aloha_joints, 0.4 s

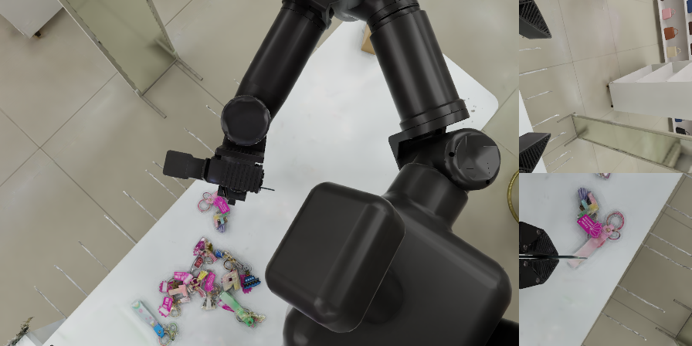R joints 76 -146 -71 -130 -169 18 -76, 273 -45 115, 5 -6 -100, 40 -91 8, 3. L joints 5 34 47 -142 -18 80 -92, 374 438 252, 75 -31 -58, -39 -92 -1, 103. Camera 161 29 1007, 10 -13 -99, -81 -59 0
[0.080, 0.602, 0.820, -2.480, -0.310, 1.395, -1.599, 1.00, 1.329, -2.553, -1.243, -2.262, -2.941, 0.311, -1.334, 0.03]

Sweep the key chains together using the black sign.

[0.080, 0.602, 0.820, -2.480, -0.310, 1.395, -1.599, 1.00, 1.259, -2.760, -1.215, -1.986, -2.849, 0.718, -1.212, 0.00]
